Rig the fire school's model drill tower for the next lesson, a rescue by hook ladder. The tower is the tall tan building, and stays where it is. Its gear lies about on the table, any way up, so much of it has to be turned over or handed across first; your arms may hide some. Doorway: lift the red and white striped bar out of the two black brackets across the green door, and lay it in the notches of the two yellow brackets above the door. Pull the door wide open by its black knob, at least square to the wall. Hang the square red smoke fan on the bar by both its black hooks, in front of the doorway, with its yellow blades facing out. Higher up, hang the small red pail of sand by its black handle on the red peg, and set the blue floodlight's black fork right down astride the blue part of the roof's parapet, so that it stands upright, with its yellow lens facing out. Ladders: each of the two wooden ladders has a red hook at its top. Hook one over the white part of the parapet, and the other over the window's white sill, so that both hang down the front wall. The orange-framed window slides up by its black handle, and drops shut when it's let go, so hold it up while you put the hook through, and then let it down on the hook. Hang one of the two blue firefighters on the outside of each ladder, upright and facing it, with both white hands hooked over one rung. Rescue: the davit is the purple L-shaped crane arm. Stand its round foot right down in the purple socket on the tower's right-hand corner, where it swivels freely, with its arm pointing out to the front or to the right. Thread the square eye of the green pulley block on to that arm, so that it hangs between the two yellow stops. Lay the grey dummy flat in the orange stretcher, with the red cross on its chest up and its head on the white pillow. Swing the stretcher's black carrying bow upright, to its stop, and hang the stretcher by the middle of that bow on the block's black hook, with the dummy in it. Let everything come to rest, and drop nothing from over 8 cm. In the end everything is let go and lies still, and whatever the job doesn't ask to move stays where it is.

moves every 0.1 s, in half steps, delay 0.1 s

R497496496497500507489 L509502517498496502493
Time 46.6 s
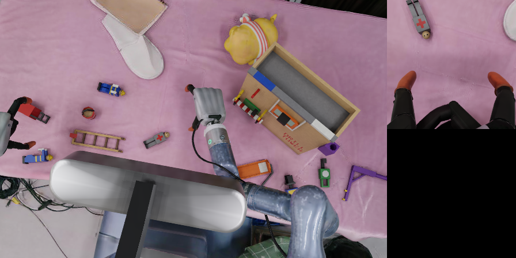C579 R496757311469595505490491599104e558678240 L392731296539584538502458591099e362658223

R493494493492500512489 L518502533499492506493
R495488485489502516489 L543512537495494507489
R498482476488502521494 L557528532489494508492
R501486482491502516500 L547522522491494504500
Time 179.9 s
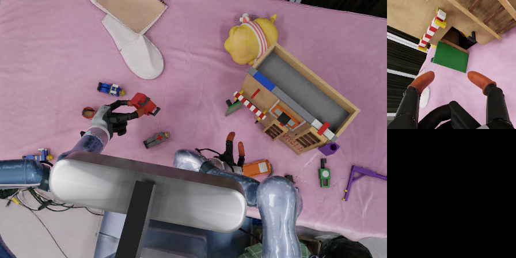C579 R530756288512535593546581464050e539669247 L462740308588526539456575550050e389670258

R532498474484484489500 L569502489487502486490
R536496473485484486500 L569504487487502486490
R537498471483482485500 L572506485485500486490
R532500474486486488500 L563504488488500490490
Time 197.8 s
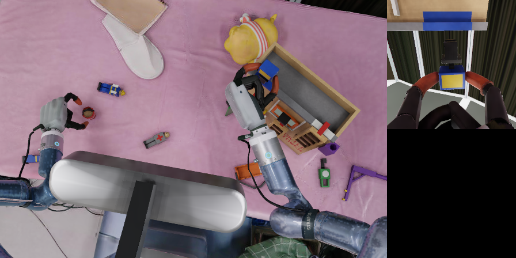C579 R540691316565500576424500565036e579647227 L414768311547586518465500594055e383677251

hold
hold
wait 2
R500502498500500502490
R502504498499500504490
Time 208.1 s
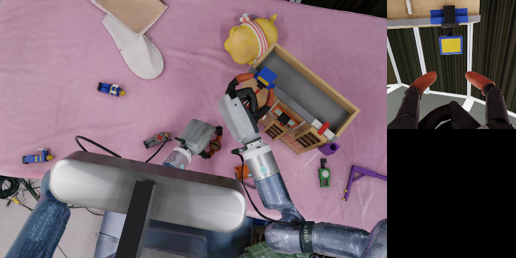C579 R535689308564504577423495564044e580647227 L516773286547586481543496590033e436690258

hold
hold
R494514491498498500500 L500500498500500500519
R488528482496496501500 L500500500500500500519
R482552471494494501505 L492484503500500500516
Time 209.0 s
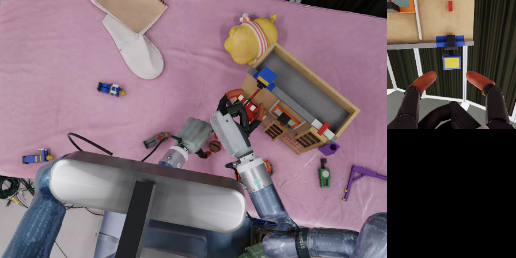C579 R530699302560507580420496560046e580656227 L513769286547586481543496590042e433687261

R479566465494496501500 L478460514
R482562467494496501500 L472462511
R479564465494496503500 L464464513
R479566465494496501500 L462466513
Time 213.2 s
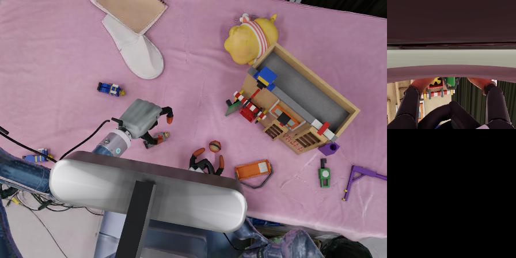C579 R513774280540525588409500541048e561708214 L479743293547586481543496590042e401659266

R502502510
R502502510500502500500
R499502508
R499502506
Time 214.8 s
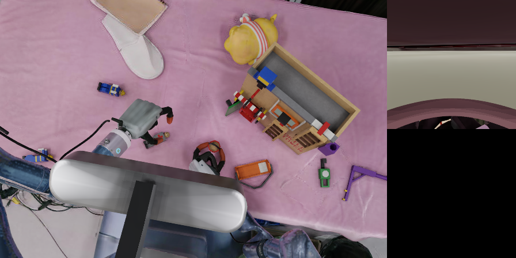C579 R516775285542525587410500543033e560709214 L479743293547586481543496590043e401659266

hold
hold
hold
R500482500 L495502505503498504500
R500464500 L488502510506496509500
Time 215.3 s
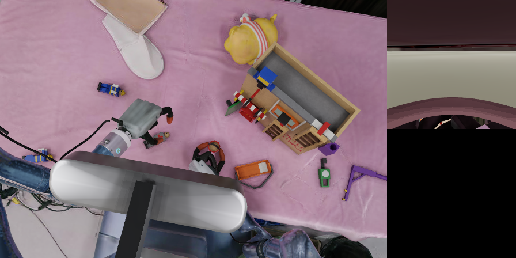C579 R515775285542525587410500543033e561708214 L479743293546587482543496590043e401659266

R504444509501504504490 L474506523507496517500
R505432515503508506490 L463508533508494519500
R502452512503506504490 L473504527506496513500
R503454516503508506490 L469506530506496513500
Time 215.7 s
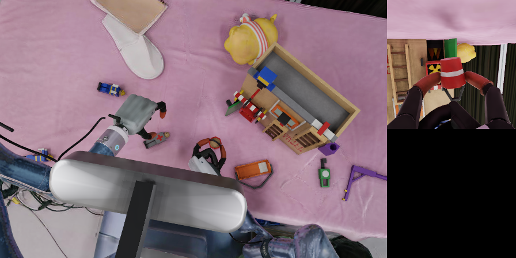C579 R515765286544524587411498545033e566703217 L475744297538591487541496591043e403657267

R508442523505514507490 L457510541510494519500
R509432527508516509490 L450512546510492521500
R511436524506518509490 L451512544510494521500
R513434526506520509490 L450512546508494523500
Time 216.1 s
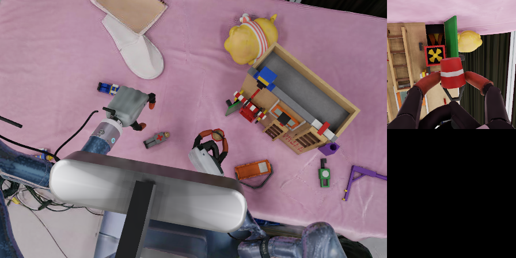C579 R517754290550523584415493552033e569699218 L467746304528596493538496592043e405655267

R513434528506522509490 L450514546508494523500
R515438526503524508490 L450516546508494521496
R516442521501524508490 L447520544506494521500
R515446517502524510490 L451520544506496521500
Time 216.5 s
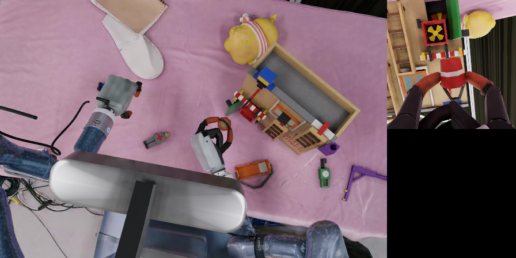C579 R520739296563522574426487566033e570698219 L455750315510599500534496594043e407654268

R519456515499524506490 L453522541506496521500
R518466511494522503490e489494516 L451528542504494522500
R518470511492520503490e487492519 L452528539504494520500
R519480513494514503490 L454532537504496520500
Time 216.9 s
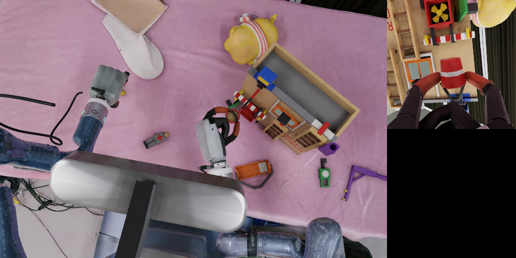C579 R525731299574524562439487578033e568697221 L444754324495600504531498595043e411656269

R523492516496510501490 L456538535504496520500
R523498516495508497490 L459536530503496518500
R519498515 L471536520503496514500
R515498514 L480536512500498510500
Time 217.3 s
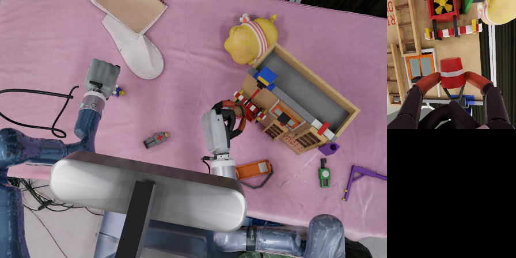C579 R529729302579526556445490583033e568696223 L436761331482598507528499596043e414661269

R514498512498502500490 L485534507499498508500
R512500510 L485526507501498506500
R507500507500502498490 L492518503
R507500507 L494514501
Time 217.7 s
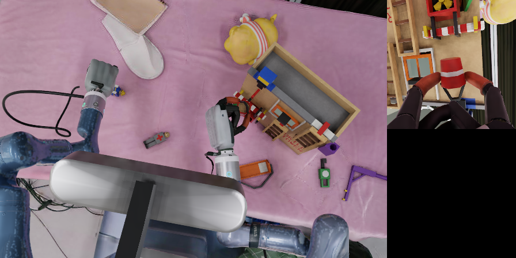C579 R531729304579527555445491583033e569694223 L433767332477597507527500596043e416667268

R506500509 L496514501
R506500509 L496516501
R507500507 L498514500
R507500507 L498512500
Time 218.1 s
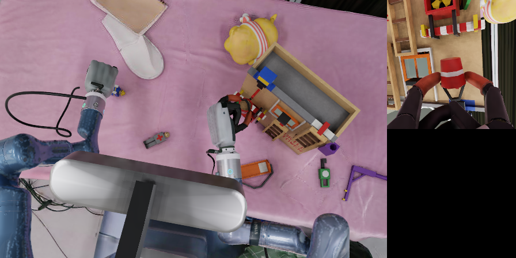C579 R532729306580526555446491583033e569694224 L432770333477597507527500596043e416670268

R507500507 L496512501
R507500507 L496510501
R505498503 L498506500
hold
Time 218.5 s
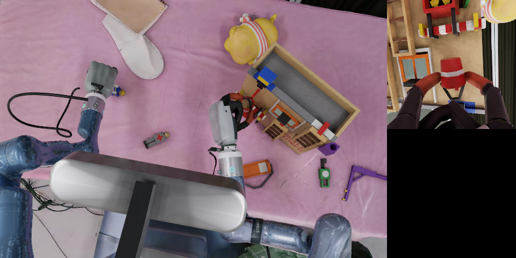C579 R534729307580526555446491583033e570693224 L431771333477597507527500596043e416671267

hold
hold
R500502502500500502490
R503502504500498502490
R503502506
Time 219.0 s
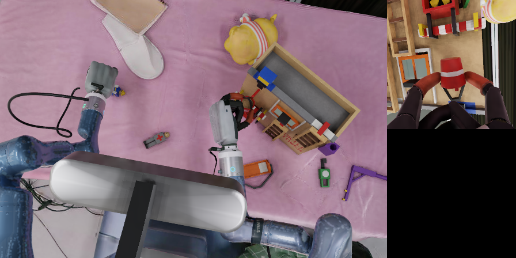C579 R534729307579527555446490583033e570693224 L431772333477597507527500596043e416672267

R505502505500498500490
hold
hold
R504502501
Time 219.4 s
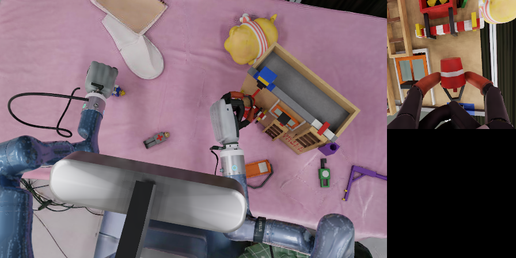C579 R534729308578527556445490583033e571692224 L431772333477597507527500596043e416672267

R509502504
R510500508
R510500508
R508500509
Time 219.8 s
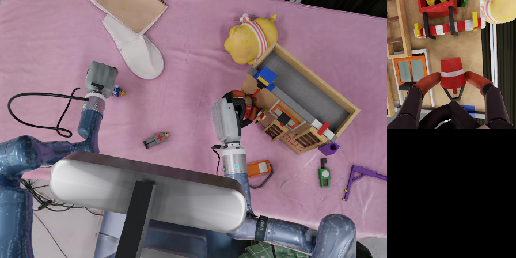C579 R535729309578527556445490583033e571691224 L431772333477597507527500596043e416672267

R508500509
R508498509
R508498509
R508500509
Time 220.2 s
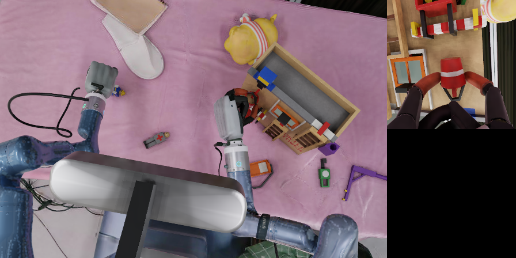C579 R537729310578527556445490583033e572691224 L431772333477597507527500596043e416672267

R505500507
R503500504
hold
R500504502
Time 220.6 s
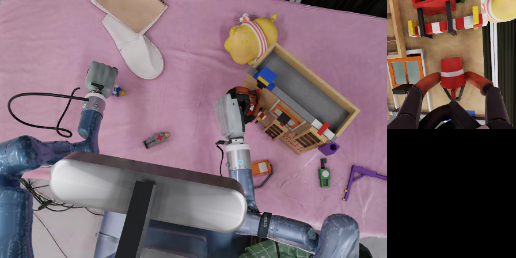C579 R538729311579527556445490583033e572690224 L431772333477597507527500596043e416672267

R500508502
R498510500
R500512498
R500514498
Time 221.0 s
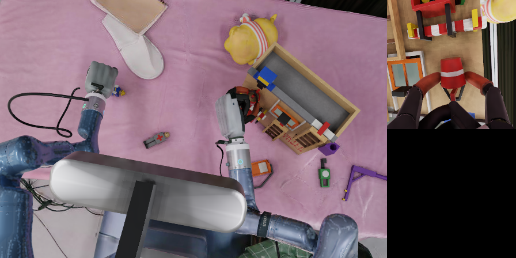C579 R538730312579527556445490583033e572691224 L431772333477597507527500596043e416672267

R500510500
R498504500
hold
hold
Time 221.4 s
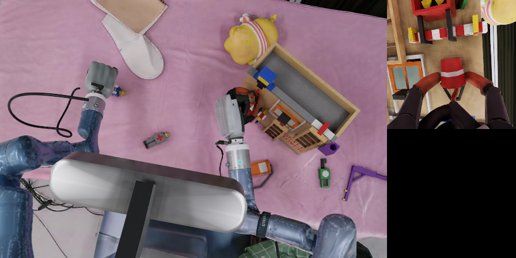C579 R538732312579527556445490583033e571691224 L431772333477597507527500596043e416672267

hold
L498506500
L498512500
L498512498
L498512498500498502500
L496512501
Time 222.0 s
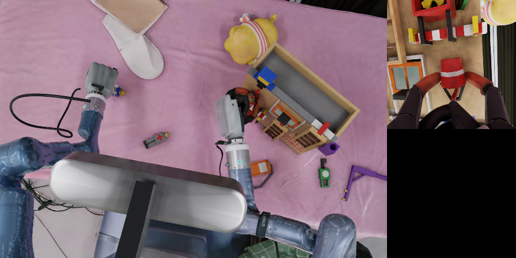C579 R538732312578527556445490583033e571691224 L431774333476597507527500596043e416674267

L498510500
L496510501
L496514501
L496512499
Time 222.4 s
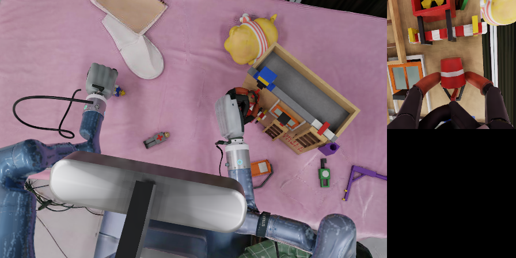C579 R538732312578527556445490583033e571691224 L430776333476597507526500597043e417676266

L498512498
L498512500
L498510500
L498504500498500500460
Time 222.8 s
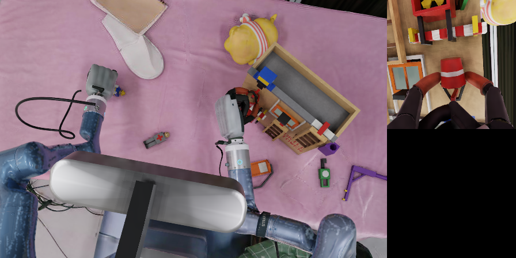C579 R538732312578527556445490583033e571691224 L430778333476597507526500597043e417678265

L500500500500500500460
L500498500500500500478
L500500500500500500478
L500500500500500500478
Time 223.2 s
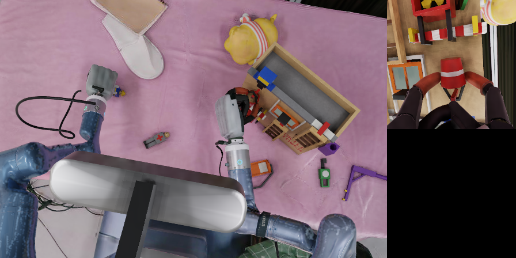C579 R538732312578527556445490583033e571691224 L429779333476597506526500597025e416678265

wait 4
R500500500500500500520 L500480500
R500500500500500500520 L500462500
R486496488500500500516 L508442501501506492490
R469490477500500500505 L517436495499512486490
R458490473 L528438485499518482490
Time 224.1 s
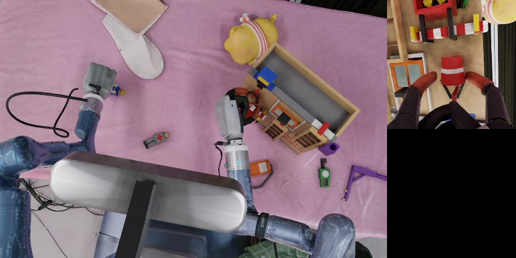C579 R536731310579526555445491583043e571692224 L431771332480598506529500596025e413670267

R461490475500496502500 L540448474498520478490
R474494482 L531466478497516486490
R478496482504492497500 L534470477497516486490
R478496480505488493500 L547466469496520480490
